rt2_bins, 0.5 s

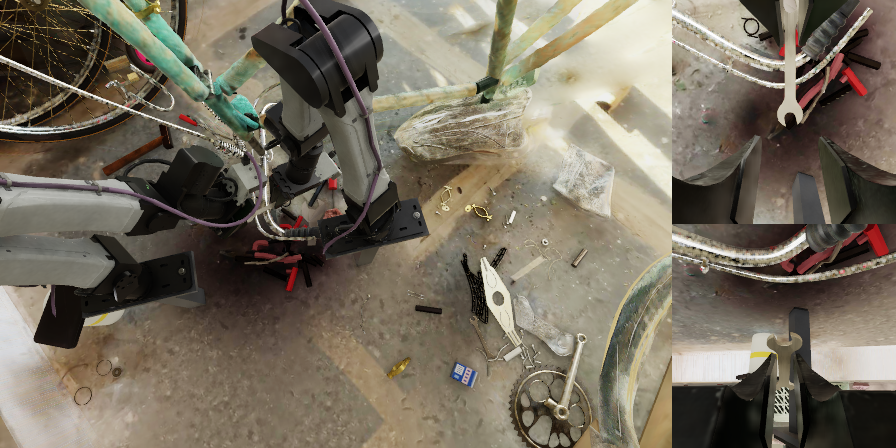R 141 -51 207, -11 33 -94, -94 -33 0, 14. L 111 35 258, 19 -50 -84, -94 -34 -1, 47. Camera -179 -111 988, 29 -7 -96, -24 -97 0

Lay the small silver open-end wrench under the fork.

0 128 129 128 128 128 128 255 128 129 128 128 128 128 120
